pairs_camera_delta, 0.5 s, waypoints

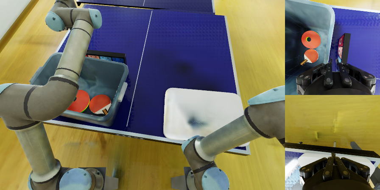R 699 147 989, -34 32 88, -12 92 -38, 1. L -347 -288 948, 2 50 87, 8 -87 49, 17. Camera 979, -1 -50 -87

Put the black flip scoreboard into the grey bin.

R: position x=+0 y=+0 z=+0 rotation rx=+0.0 ry=+0.0 rz=+0.0 grip=-1 | L: position x=+1 y=+0 z=+0 rotation rx=-0.1 ry=+0.1 rz=+0.1 grip=+43
